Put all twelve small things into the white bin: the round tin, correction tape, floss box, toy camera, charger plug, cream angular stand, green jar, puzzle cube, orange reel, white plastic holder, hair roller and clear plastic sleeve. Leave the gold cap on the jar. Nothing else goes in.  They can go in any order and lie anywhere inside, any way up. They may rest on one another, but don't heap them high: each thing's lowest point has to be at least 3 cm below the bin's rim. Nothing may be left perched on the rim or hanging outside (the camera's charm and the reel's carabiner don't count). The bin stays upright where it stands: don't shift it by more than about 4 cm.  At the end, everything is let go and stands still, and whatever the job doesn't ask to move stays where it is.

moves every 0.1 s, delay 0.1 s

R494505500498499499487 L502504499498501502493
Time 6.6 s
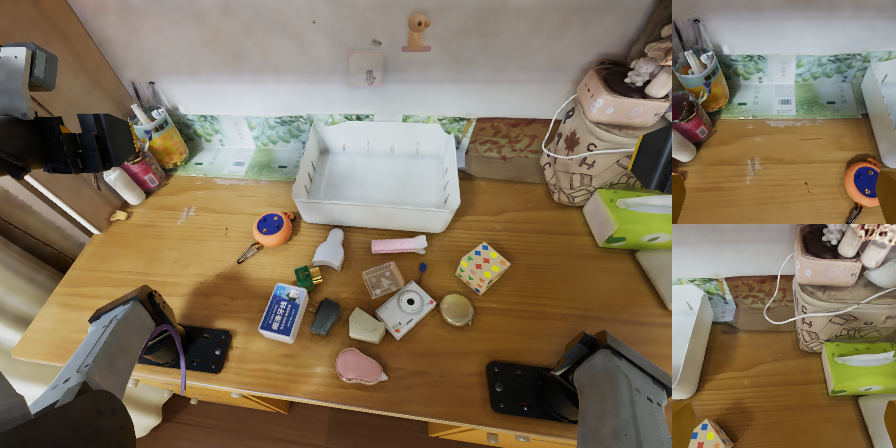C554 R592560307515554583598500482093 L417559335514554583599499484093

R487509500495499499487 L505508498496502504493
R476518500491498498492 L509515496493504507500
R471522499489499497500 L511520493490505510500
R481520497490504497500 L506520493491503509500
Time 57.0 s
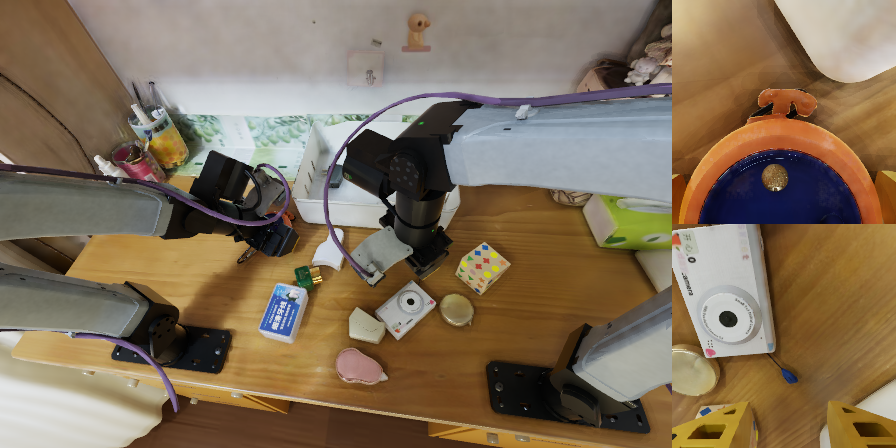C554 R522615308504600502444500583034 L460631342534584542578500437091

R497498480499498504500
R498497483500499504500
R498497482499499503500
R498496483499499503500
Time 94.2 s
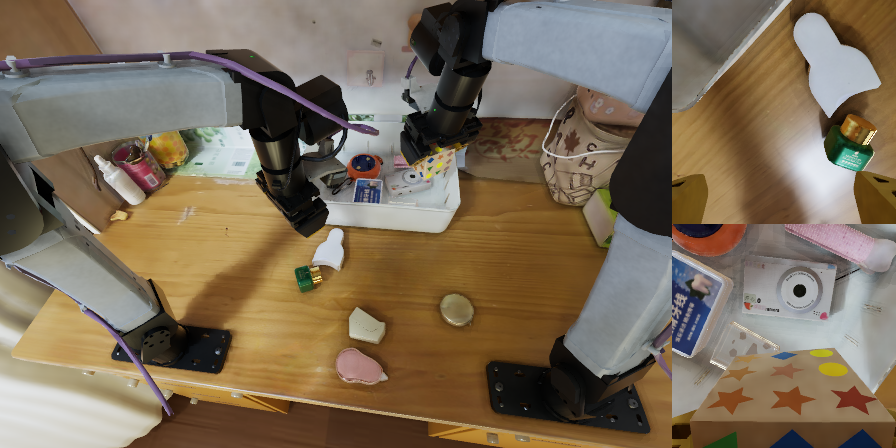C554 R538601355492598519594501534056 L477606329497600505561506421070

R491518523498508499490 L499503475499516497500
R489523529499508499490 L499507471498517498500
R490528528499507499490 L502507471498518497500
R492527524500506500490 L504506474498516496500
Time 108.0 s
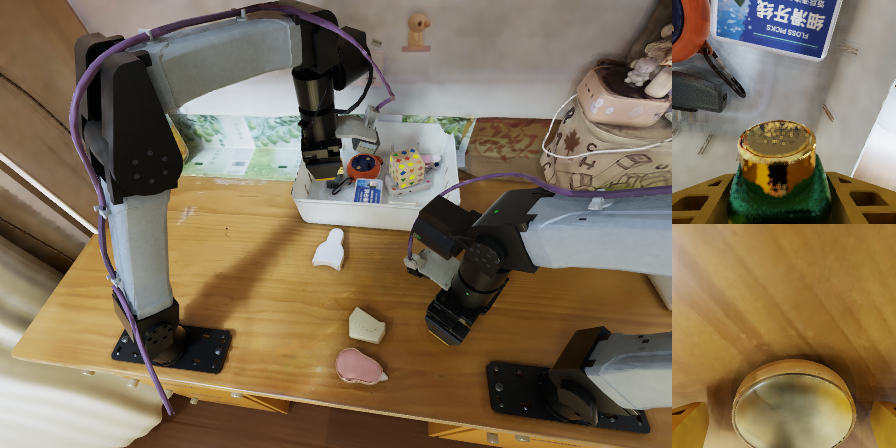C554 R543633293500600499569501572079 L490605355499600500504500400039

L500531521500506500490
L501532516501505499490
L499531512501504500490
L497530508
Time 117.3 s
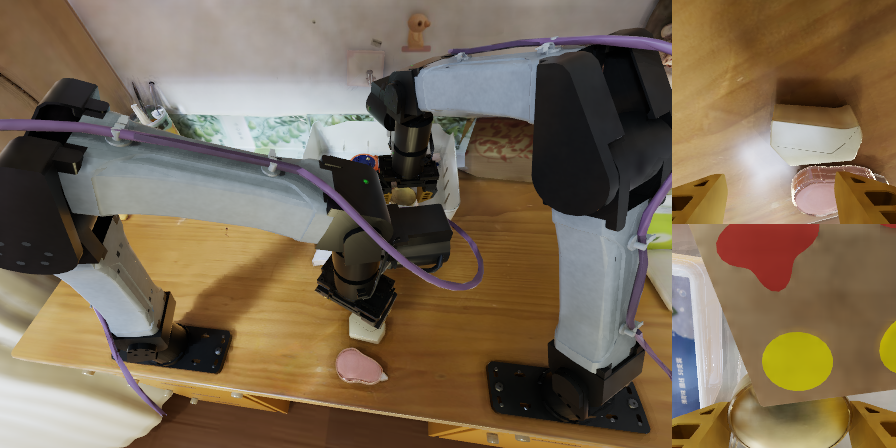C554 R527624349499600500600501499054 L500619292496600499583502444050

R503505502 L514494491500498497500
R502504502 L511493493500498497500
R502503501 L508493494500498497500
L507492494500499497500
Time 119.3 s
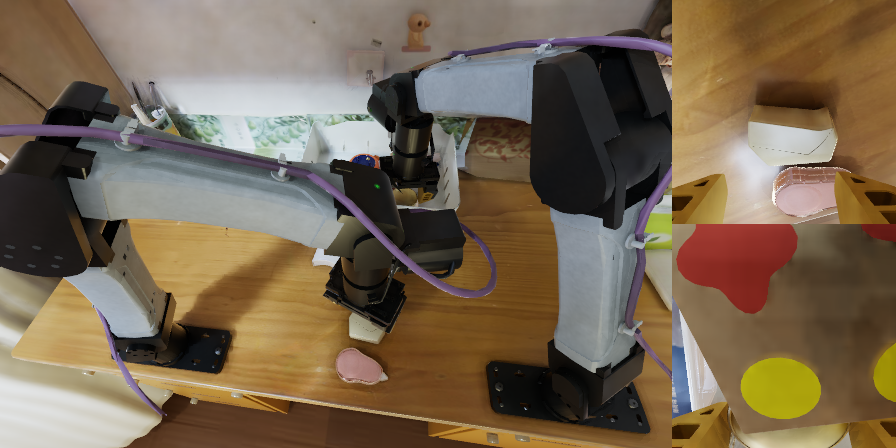C554 R528625349500600499600500498054 L503619290498600499584501446050

L503496498
L503496498
L502496499
L502496499
L502496499
L501497499
L501497499
L501497499
R500500500500500500514 L501497499500500499536
R500500500500500500513 L501497499500500499536
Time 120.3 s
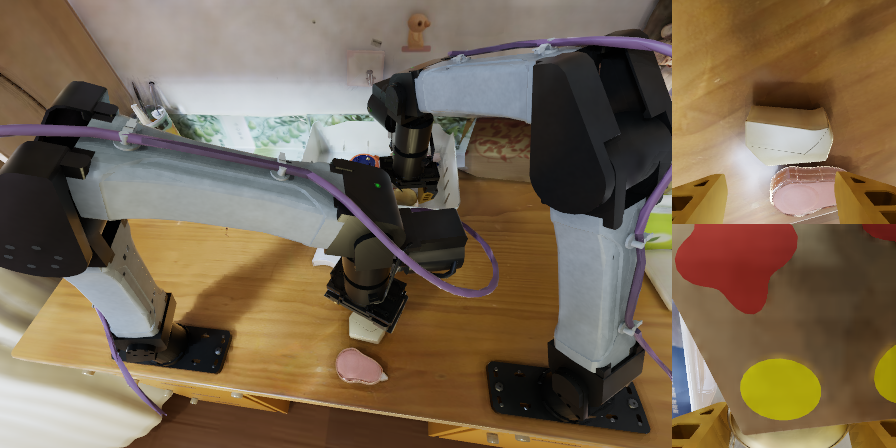C554 R528625349500600499600500498054 L504618290498600499584501446059

R500500500500500500512 L501497499500500499519
L501497499
L501497499
L501497499
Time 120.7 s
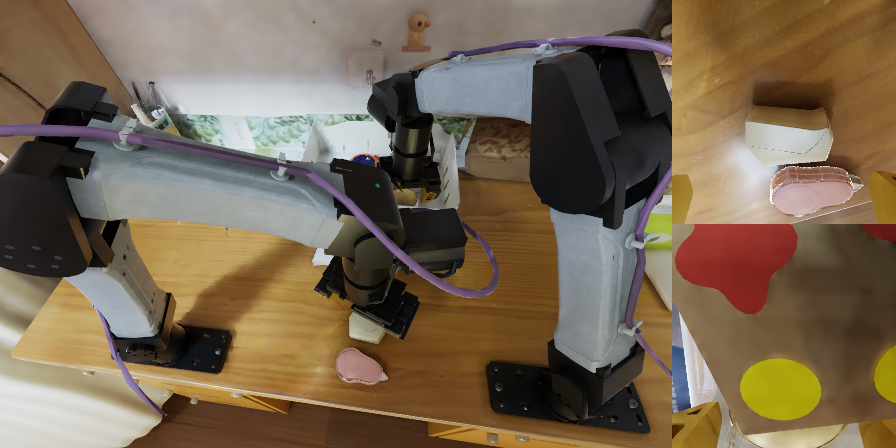C554 R528625349500600499600500498066 L504618290499600499584501446086

L502503498500502499500
L503509498500504499500
R500491500 L503519498500505499500
R500483500 L502529498500506500500
R501469499 L498534498500505502500
R502454497500499500500 L496535499500504503500
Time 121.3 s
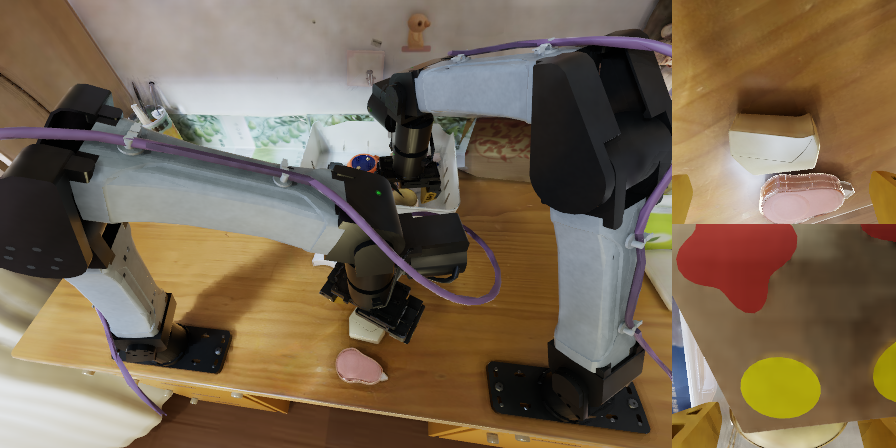C554 R528624349500600499600500498066 L506621289502600499583498445086

R503453495 L496528499500504502500
R512453485499496500500 L497523500500503501500
R519452476499493500500 L496521500500503502500
R524446471501490502500 L495522500500503502500
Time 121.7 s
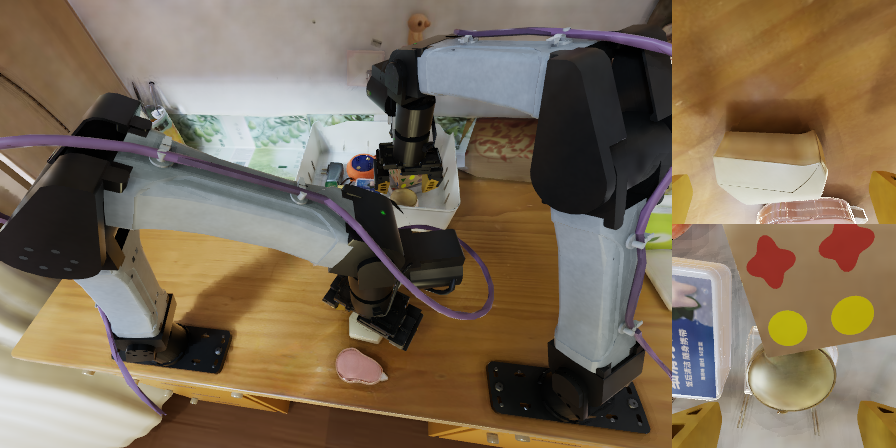C554 R528616350500600499600500499066 L506627289502600499583498444086

R519452475502491502500 L493520500500503503500
R523463469502488502500 L492518500500503503500
R526476464501486502500 L493516500500503503500
R532483458500483502500 L492516500500503503500
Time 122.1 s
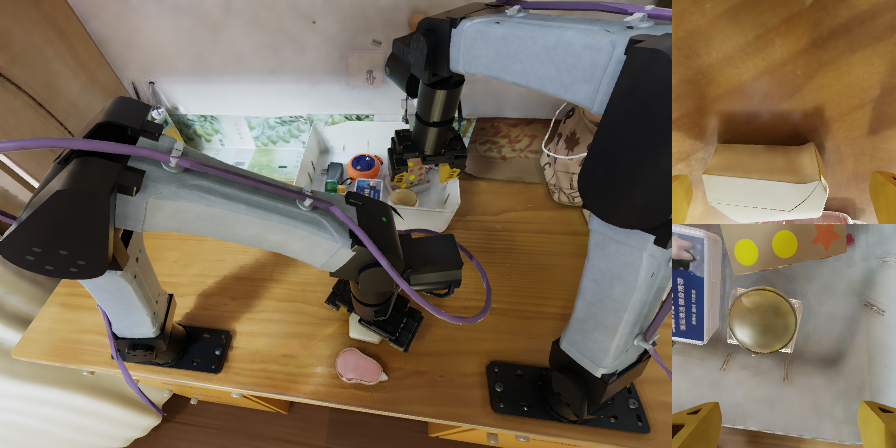C554 R534606343499600501600501505066 L507629289502600499583498444086

R522480471503486503500 L491516500500503504500
R520482475505485505500 L491515500500503504500
R520487474506483505500 L491514500500503504500
R526493467505482505500 L491513500500503504500
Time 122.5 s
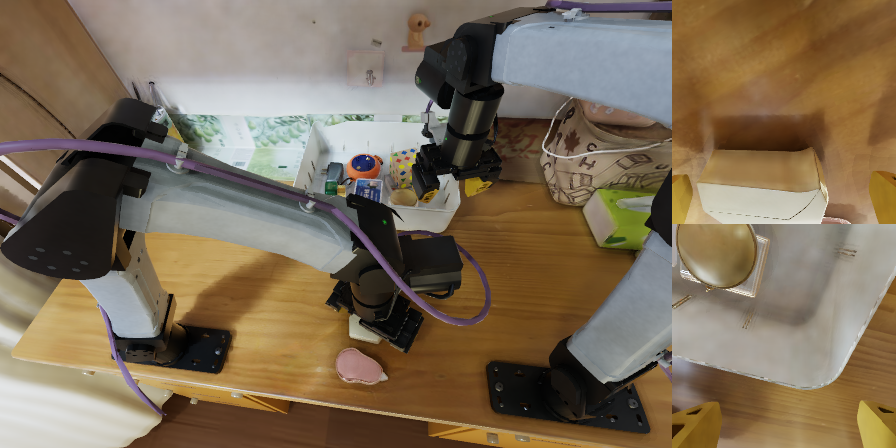C554 R543605333499600498599502516066 L507630289502600499582498444086

R517490479506485505500 L491512500500503504500
R513493483508485506500 L491512500500503504500
R511499486508485506500 L491512500500502504500
R513503482506486505500 L491512500500502504500
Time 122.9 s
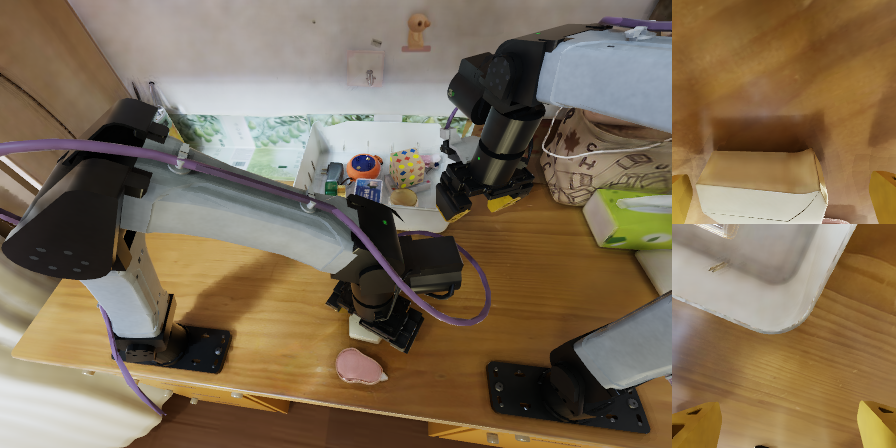C554 R551607324497600499596504527066 L507630289502600499582498443086

R509498489506489505500 L491512500500502504500
R505496494507489505500 L491512500500502504500
R503496494507490505500 L491512500500502504500
R504497493507491504500 L491510500500502503500
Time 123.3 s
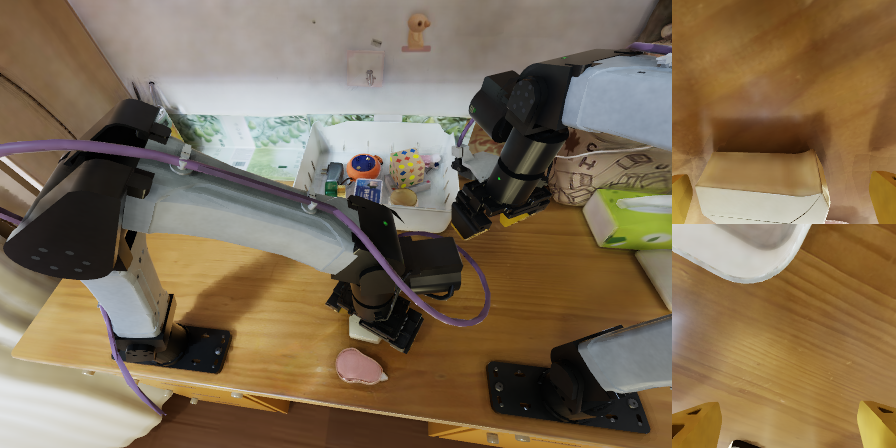C554 R555609319495600499594505533066 L507630289502600499582498443086

R503496494507492504500 L494506500
R502495496507493504500 L498502500
R500493499506494504500
R499493499506494504500
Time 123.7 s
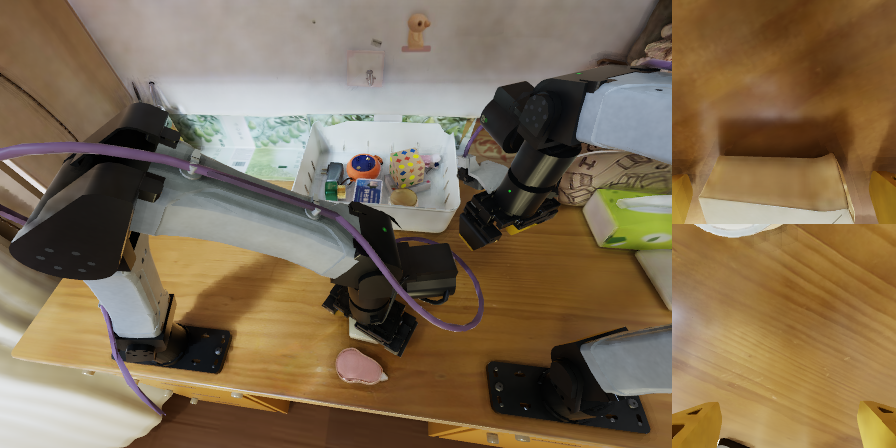C554 R558612316494600500592506538066 L505633289499600499582500442086

R500494498506494503500
R501495496505494503500
R500494497505495503500
R499493500505495503500
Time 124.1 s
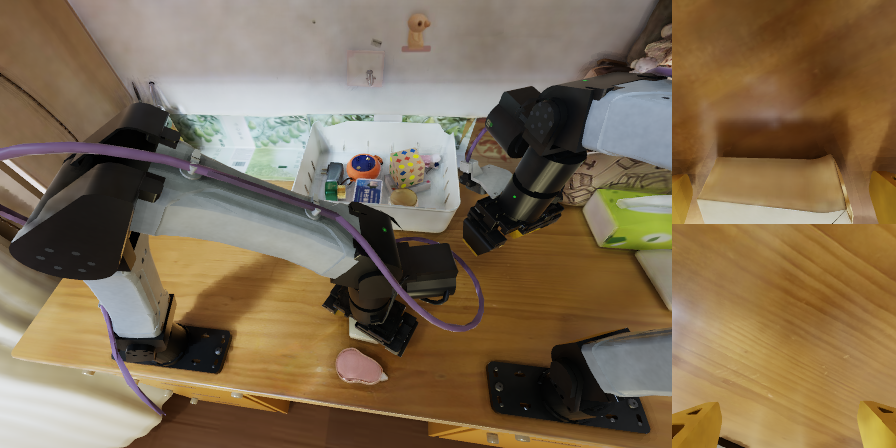C554 R559613314494600500591506540066 L505633289499600499582500442086

R497492501505496503500
R497491502505496503500
R496491502505497503500
R496491501505497503500
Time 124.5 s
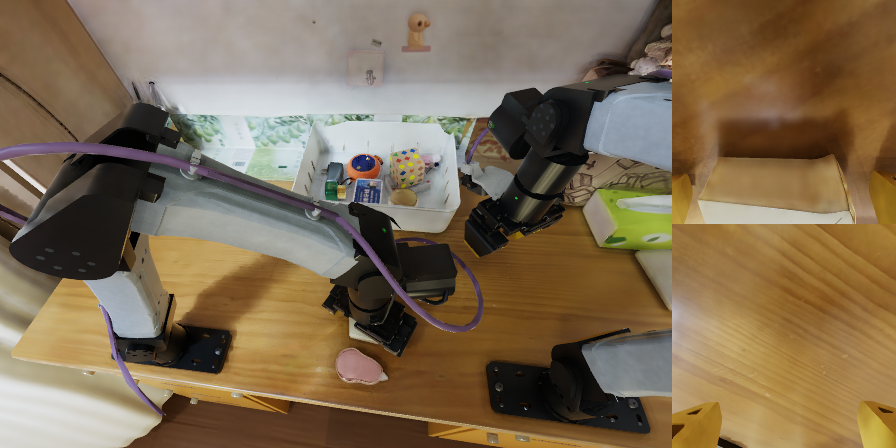C554 R559613314494600500591506541066 L505633289499600499581500442086

R496491502505497503500
R496491501505497503500
R496491501505497503500
R497491501505497503500
R496491501505497503500
R496491501505497503500
R497491501505497503500
R497491501505497503500
R496491501505497503500
R496491501505497503500
R497491501505497503500
R497491501505497503500
R497491501505497503500
R496491501505497503500
R496491501505497503500
R497492501504498503500
R497495501503498502500
R498495501503498502500
